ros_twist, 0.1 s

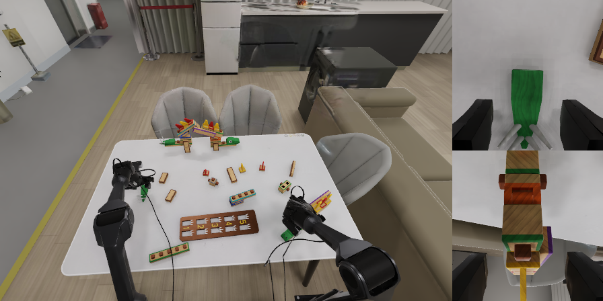R 312 -344 133, 36 -60 -72, 86 50 0, 60. L 516 411 54, 26 2 -96, 9 -100 1, 52. Camera -68 23 907, 69 -3 -72, -5 -100 0

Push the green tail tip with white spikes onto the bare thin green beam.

right_twist: {linear: {x: 0.000, y: 0.000, z: 0.000}, angular: {x: 0.00, y: 0.00, z: 0.00}}
right_gripper: {position: 0.061}
left_twist: {linear: {x: 0.006, y: 0.003, z: -0.015}, angular: {x: 0.00, y: 0.00, z: 0.00}}
left_gripper: {position: 0.051}
